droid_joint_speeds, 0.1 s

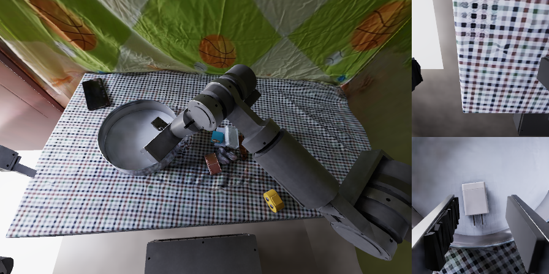R joints 152 -108 -115 -38 11 77 -3, 505 138 109, 30 37 -88, 76 -65 -1, 37. L joints 56 73 -87 -105 -13 141 -21, 412 535 104, -2 1 -100, 1 -100 -1, 96. Camera 265 51 580, 46 -9 -88, -6 -100 7

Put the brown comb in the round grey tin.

[-0.48, 0.31, 0.44, -0.93, -0.56, 0.88, 0.52, 0.63, 0.00, 0.00, 0.00, 0.00, 0.00, 0.00, 0.00, 0.00]
